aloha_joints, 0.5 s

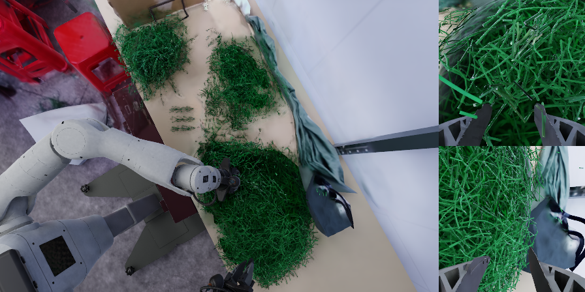R joints -16 5 17 -117 7 13 40, 481 -336 262, 73 18 -66, 67 1 75, 36. L joints -4 -79 17 -68 -118 36 21, 598 -98 168, 48 -37 -80, -61 -80 0, 38. Camera 565 -10 1029, 4 7 -100, 86 -51 0
[-0.069, -1.376, 0.297, -1.192, -2.059, 0.634, 0.375, 0.47, -0.283, 0.083, 0.297, -2.036, 0.122, 0.225, 0.698, 0.44]

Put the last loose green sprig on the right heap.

[-0.069, -1.377, 0.297, -1.191, -2.058, 0.634, 0.374, 0.79, -0.283, 0.083, 0.297, -2.036, 0.122, 0.225, 0.698, 0.45]
